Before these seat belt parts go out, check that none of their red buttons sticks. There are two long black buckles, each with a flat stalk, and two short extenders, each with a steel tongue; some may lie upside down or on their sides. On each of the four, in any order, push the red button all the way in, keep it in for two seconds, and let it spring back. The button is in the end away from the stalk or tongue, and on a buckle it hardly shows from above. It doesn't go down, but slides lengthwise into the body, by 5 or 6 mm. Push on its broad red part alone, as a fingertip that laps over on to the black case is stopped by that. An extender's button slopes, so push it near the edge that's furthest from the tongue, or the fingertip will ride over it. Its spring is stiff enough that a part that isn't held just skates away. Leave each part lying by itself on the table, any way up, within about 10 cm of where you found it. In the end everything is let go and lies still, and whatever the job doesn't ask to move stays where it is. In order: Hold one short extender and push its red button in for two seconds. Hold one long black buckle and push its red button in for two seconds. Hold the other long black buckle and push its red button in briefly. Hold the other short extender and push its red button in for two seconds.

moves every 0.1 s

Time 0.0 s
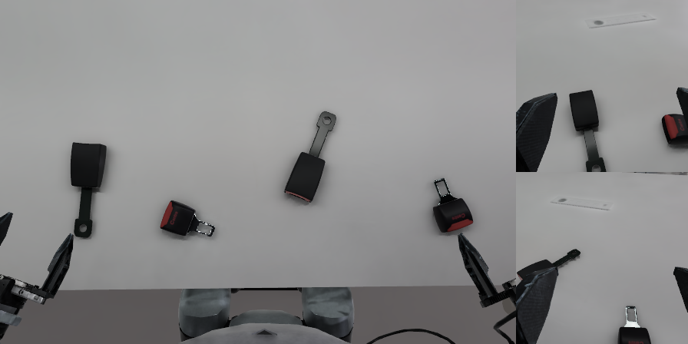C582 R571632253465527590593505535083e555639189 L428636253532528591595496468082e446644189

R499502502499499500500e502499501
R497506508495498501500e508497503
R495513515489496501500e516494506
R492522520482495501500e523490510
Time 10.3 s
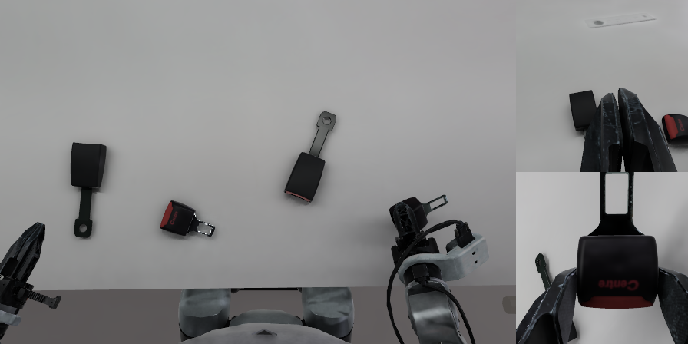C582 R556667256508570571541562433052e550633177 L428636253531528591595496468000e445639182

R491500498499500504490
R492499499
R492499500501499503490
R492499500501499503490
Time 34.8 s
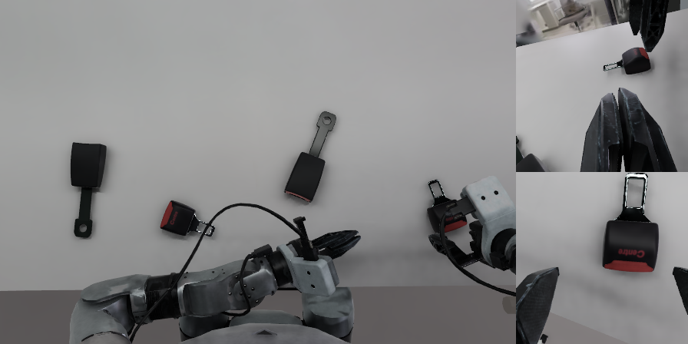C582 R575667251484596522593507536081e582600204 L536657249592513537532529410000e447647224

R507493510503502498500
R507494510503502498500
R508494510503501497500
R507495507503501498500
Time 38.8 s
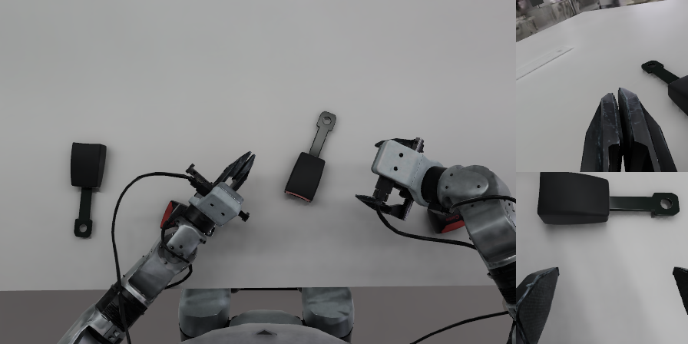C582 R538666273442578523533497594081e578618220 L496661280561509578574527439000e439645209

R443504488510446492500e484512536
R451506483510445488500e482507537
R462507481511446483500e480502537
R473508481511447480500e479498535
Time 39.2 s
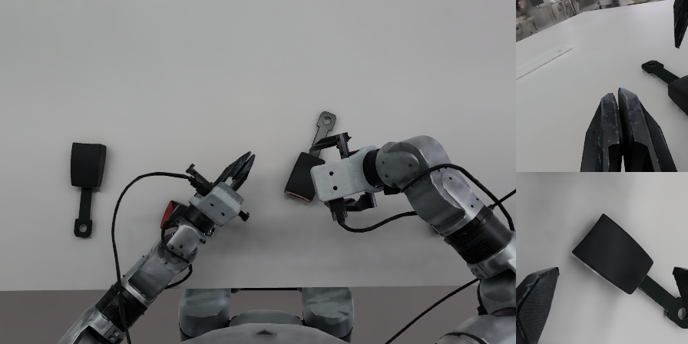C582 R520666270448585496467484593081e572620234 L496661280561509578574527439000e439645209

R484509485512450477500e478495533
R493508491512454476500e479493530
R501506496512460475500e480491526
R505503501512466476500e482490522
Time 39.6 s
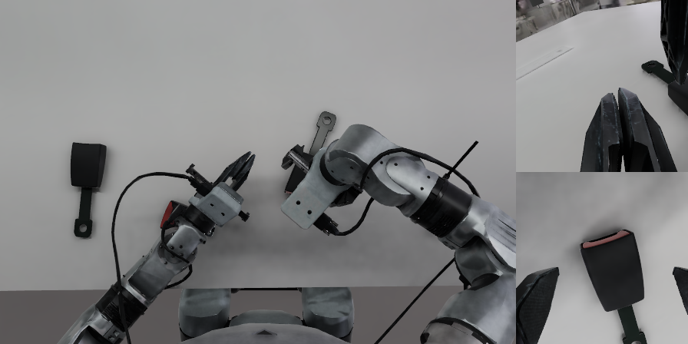C582 R517668268478597489421489560081e565618244 L496661280561509578574527439000e439645209

R507501504511472479500e485490517
R507500506509479484500e488492513
R505499504506486490500e493494508
R502499502503493495500e496496504
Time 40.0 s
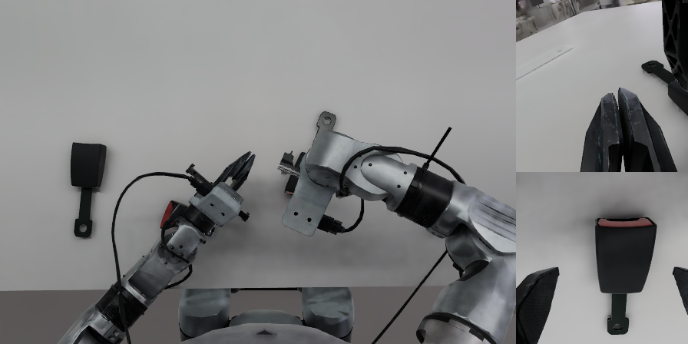C582 R520668269498600496409500540081e561616248 L496661280561509578574527439000e439645209

R499498501501496498500
R497498501
R497497501
R497497501
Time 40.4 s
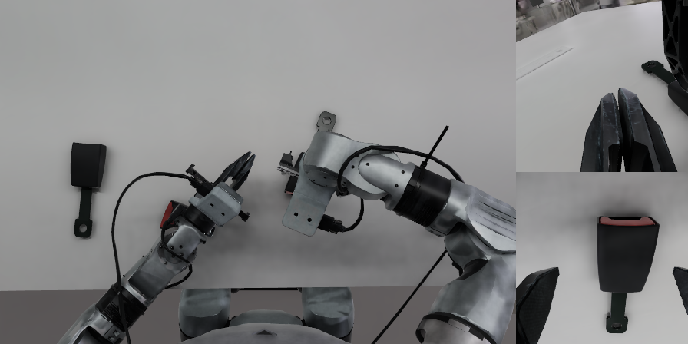C582 R520668269499600496408501539081e561616249 L496661280561509578574527439000e439645209

R498498500
hold
hold
hold
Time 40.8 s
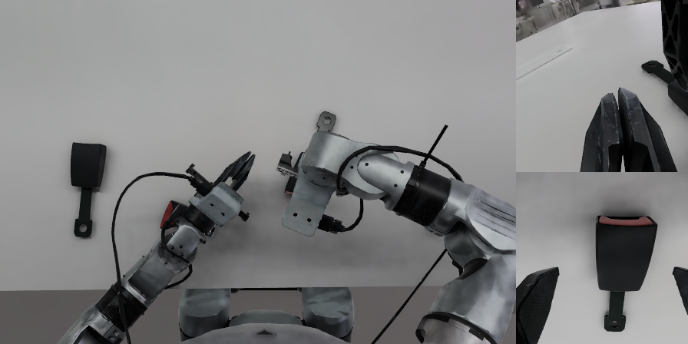C582 R519668270499600497407501538081e560616249 L496661280561509578574527439000e439645209

hold
R497503502
R494506504
R496510505
R499513504e496495505
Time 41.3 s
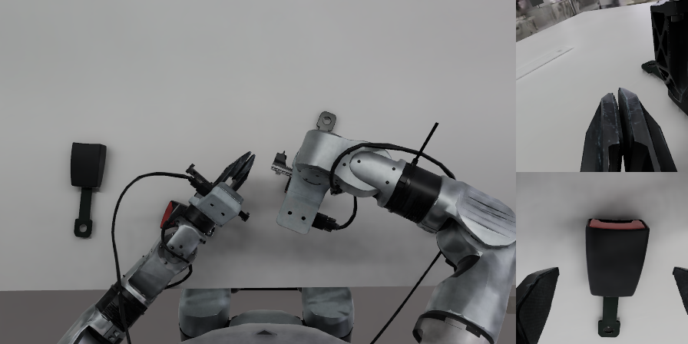C582 R517670270499600496407500537081e558616250 L496661280561509578574527439000e439645209

R501514502e497494504
R502515500
R502516498
R501515500
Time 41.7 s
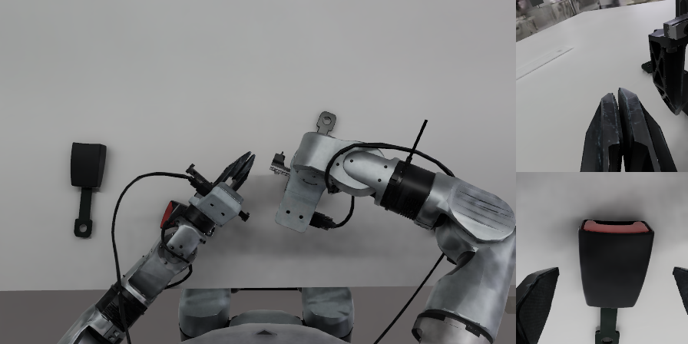C582 R517674271499600496407500537081e557616251 L496661280561509578574527439000e439645209

R502514500
R502512500
R502509500
R502506500
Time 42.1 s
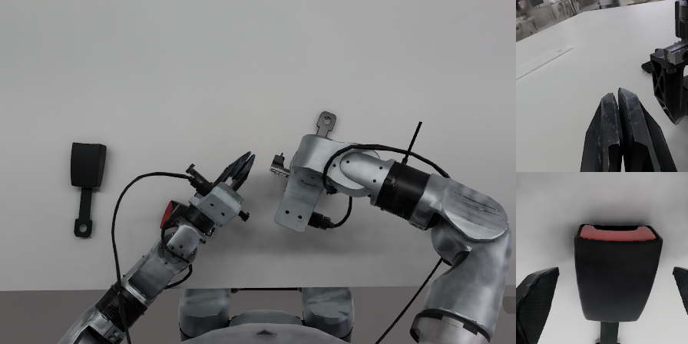C582 R517677271499600496407501537081e556617251 L496661280561509578574527439000e439645209

R502504500500501500460e500497501
R502503499500501500460e501496501
R502502499500501500460
R501501499500501500460
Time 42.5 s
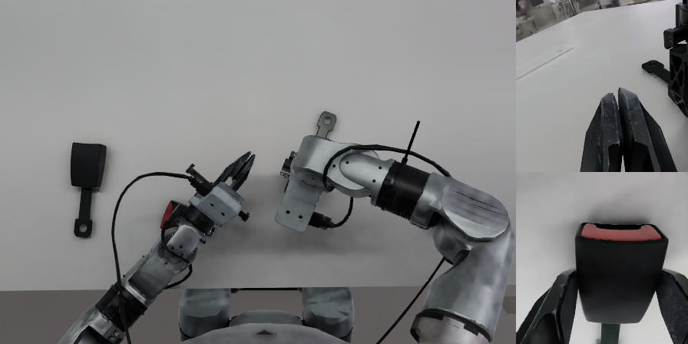C582 R518678271499600497407500538050e556616251 L496661280561509578574527439000e439645209

R501501499499501500460
R501501499499500500460
R501496499
R501490499
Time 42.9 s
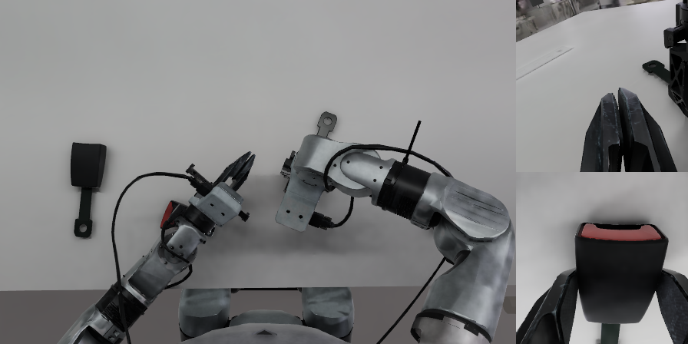C582 R518678271499600497408500538050e557616251 L496661280561509578574527439000e439645209

R500486499499503502490
R499484502499506504490
R498487504500506504490
R497489503498508505490
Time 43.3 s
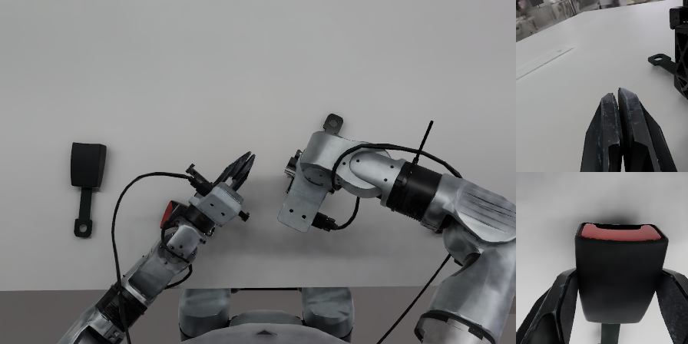C582 R518674270496600494410499543050e559614250 L496661280561509578574527439000e439645209

R498490502498510506490
R499490502497511506490
R498492502499507505490
R497492503499507505490
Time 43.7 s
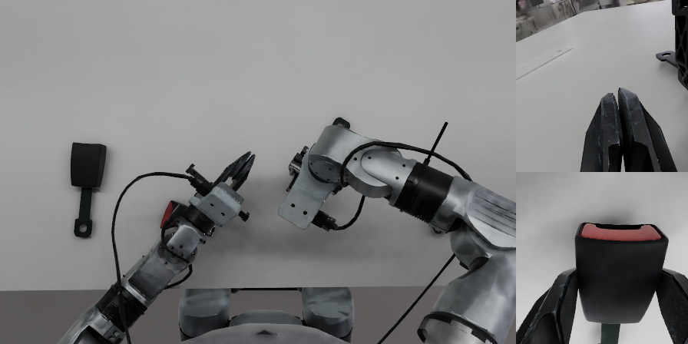C582 R519672270491599491415497553050e561614249 L496661280561509578574527439000e439645209

R499492503498508505490e505493499
R499492503498509506490e505493499
R499492502498508505490
R498495501499505503490
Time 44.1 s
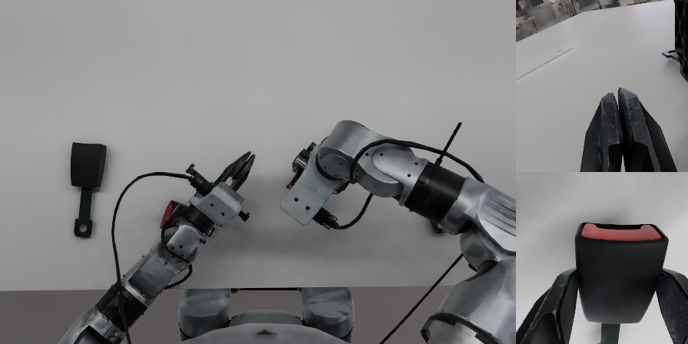C582 R519671270485598489421494560050e563612249 L496661280561509578574527439000e439645209

R498496502500503502490
R498496503
R498496503
R498497503
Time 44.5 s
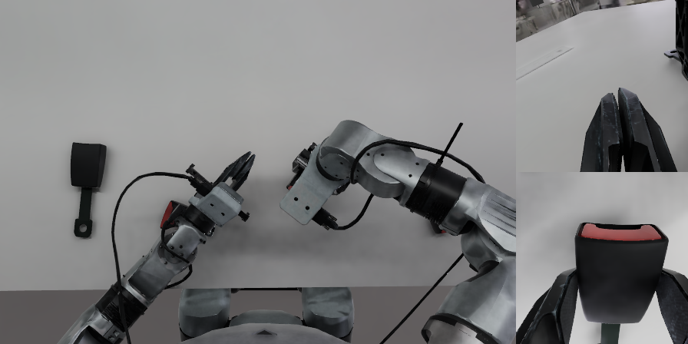C582 R519671270484598489422494562050e563612248 L496661280561509578574527439000e439645209

R498497503
R499498502
R499498501
hold
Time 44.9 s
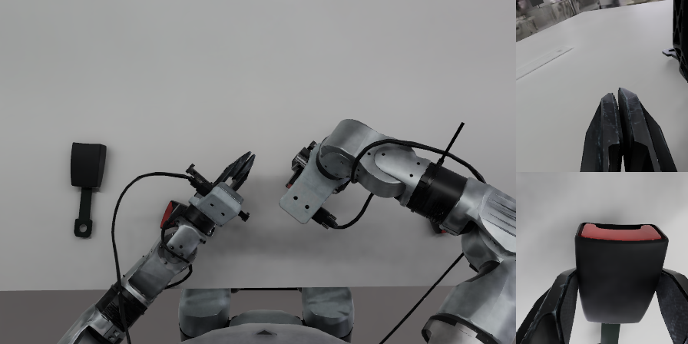C582 R519670270483598490422493562050e563612248 L496661280561509578574527439000e439645208

hold
hold
L511506487496502496500e505503492
L534513459488505485500e518508474
L553510438482507476500e531510459
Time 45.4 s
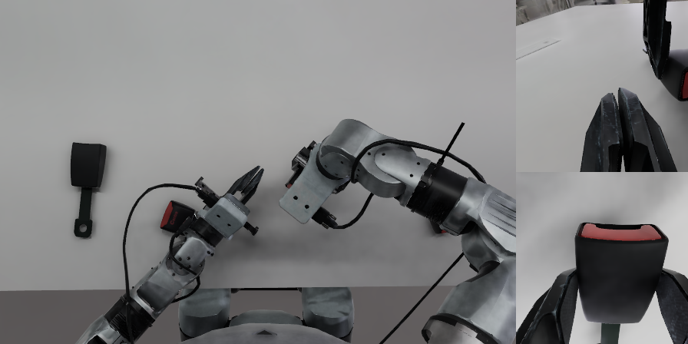C582 R519670270483598490422493562050e563612248 L502665272564511576575512435000e442646204

L550500444486506477500e529506463
L528494470494504487500e516502481
L513494488500503495500
L507498494
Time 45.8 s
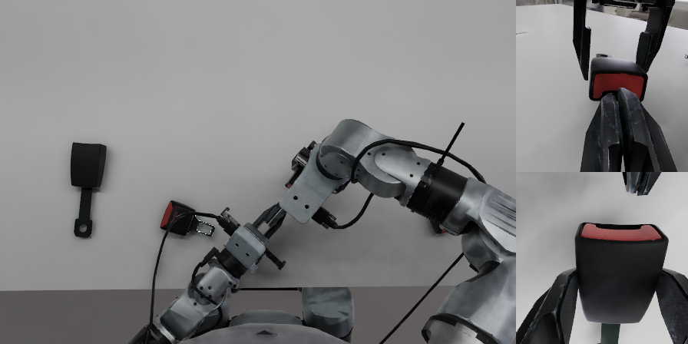C582 R519670270483598490422493562050e563612248 L510664262567507574574496433000e448647196

L505499495
L505500495
L504501495
L503500497
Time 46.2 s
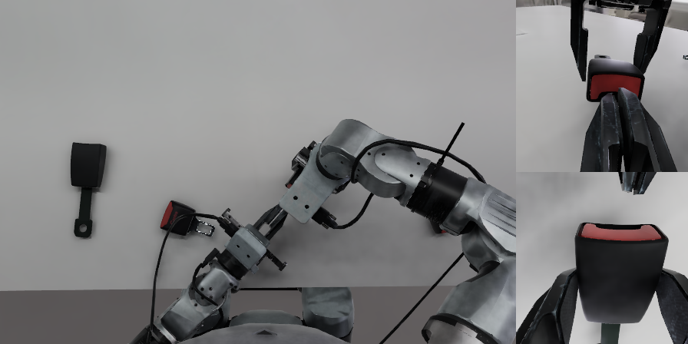C582 R519670270483598490422493562050e563612248 L511664262568507573574496433000e448647196

L502500498
hold
hold
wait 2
L504503504
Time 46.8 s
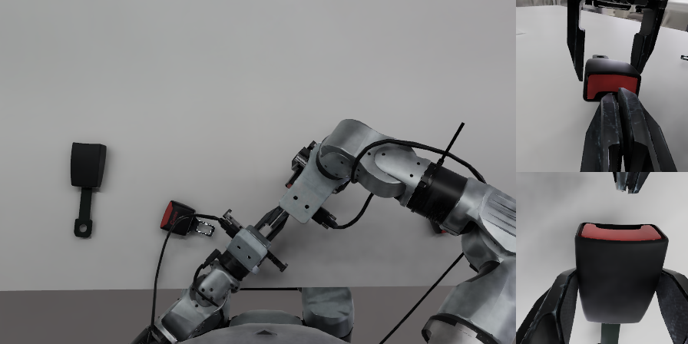C582 R519670270483598490422493562050e563612248 L511664261568507573573495432000e448647196

L508506508
L506506507
L505505506
L505502507
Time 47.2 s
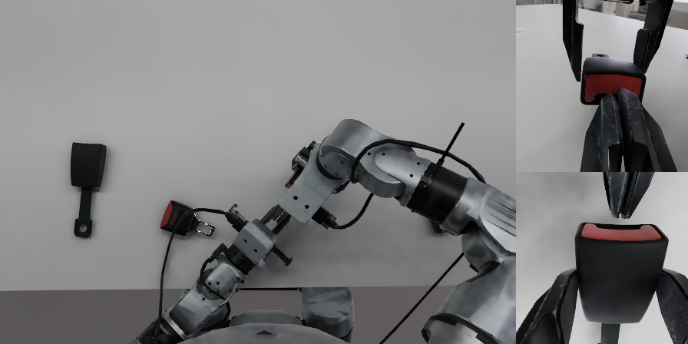C582 R519670270483598490422493562050e563612248 L514666264568507573574495432000e451649198

L505501506
L504502505
L504502506
L504502507
